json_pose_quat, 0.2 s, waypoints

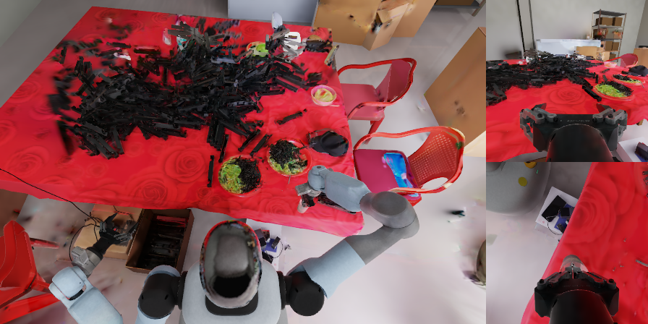R 427 -350 42, 0 0 -100, 96 29 0, 4. L 298 447 213, 89 -37 -27, -38 -92 0, 104. Camera -90 -8 1246, 55 -2 -84, 0 -100 3
{"right": {"position": [0.427, -0.350, 0.042], "rotation": [0.002, -0.594, -0.804, -0.001], "gripper": 0.004}, "left": {"position": [0.298, 0.447, 0.213], "rotation": [0.117, 0.782, -0.157, 0.592], "gripper": 0.104}}

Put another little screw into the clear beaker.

{"right": {"position": [0.428, -0.350, 0.041], "rotation": [0.002, -0.594, -0.805, 0.000], "gripper": 0.019}}
